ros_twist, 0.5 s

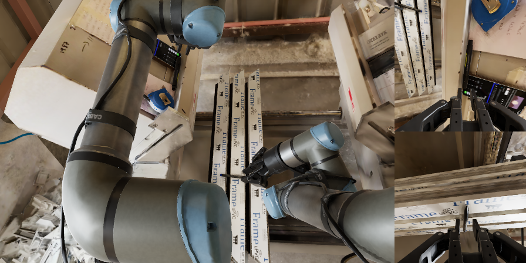R 521 15 178, 4 66 -75, -99 11 3, 28. L 721 184 521, 26 39 -88, -9 92 38, 20. Camera 3 9 1060, 61 16 -78, 9 -99 -13

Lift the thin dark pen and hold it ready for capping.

right_twist: {linear: {x: 0.001, y: 0.002, z: -0.007}, angular: {x: 0.00, y: 0.00, z: 0.00}}
right_gripper: {position: 0.028}
left_twist: {linear: {x: -0.001, y: -0.008, z: 0.007}, angular: {x: 0.00, y: 0.00, z: 0.00}}
left_gripper: {position: 0.020}
